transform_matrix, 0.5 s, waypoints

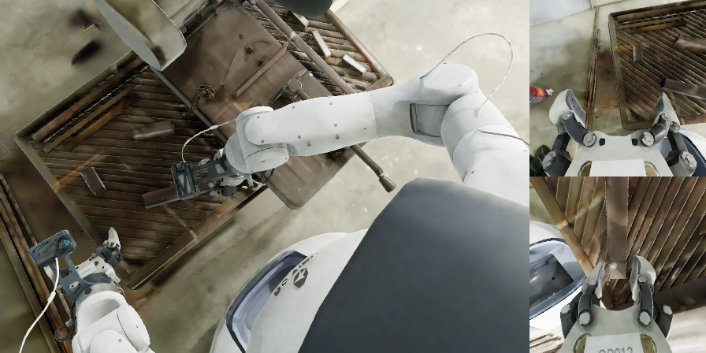R 394 -35 25, 22 42 -88, 89 -46 0, 46. L 450 237 125, 80 -13 -59, -18 -98 -3, 126. Camera 145 43 1112, 16 -15 -98, -69 -73 0
right matrix: 0.404 0.888 0.220 0.394 0.781 -0.460 0.423 -0.035 0.477 0.001 -0.879 0.025; gripper: 0.046
left matrix: 0.577 -0.182 0.796 0.450 -0.130 -0.983 -0.130 0.237 0.806 -0.028 -0.591 0.125; gripper: 0.126

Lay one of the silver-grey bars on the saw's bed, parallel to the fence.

right matrix: 0.483 0.825 0.292 0.369 0.722 -0.565 0.400 -0.104 0.495 0.018 -0.869 0.097
